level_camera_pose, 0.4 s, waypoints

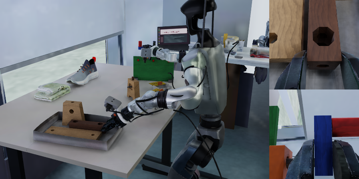R 51 349 1724, -62 -2 78, 3 -100 -1, 16. L -117 524 1057, -77 60 21, 26 0 97, 28. Camera 549, 0 33 94, 100 0 0
R513587681438498578503400499016 L471631514423560521526500597028

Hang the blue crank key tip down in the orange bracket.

R513591681437500578502400501031 L471631514423560521526500597038
